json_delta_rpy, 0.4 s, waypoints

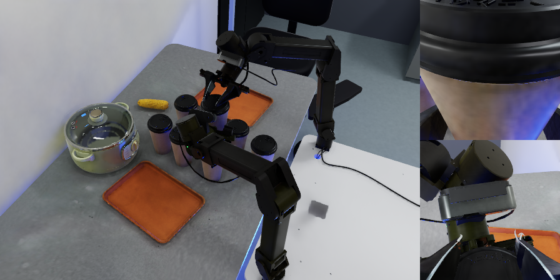R 330 26 354, 13 92 -37, 99 -15 -2, 44. L 327 7 243, 11 -93 -34, -99 -12 1, 72. Camera -51 839 1111, 30 -63 -72, -90 -43 0

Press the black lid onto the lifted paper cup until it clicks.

{"right": {"position": {"x": 2.6, "y": 1.4, "z": -20.4}, "rotation": {"roll": -0.2, "pitch": 0.2, "yaw": -0.6}}, "left": {"position": {"x": 0.0, "y": -0.2, "z": -0.1}, "rotation": {"roll": -0.1, "pitch": 0.2, "yaw": 0.0}, "grip": 0.35}}
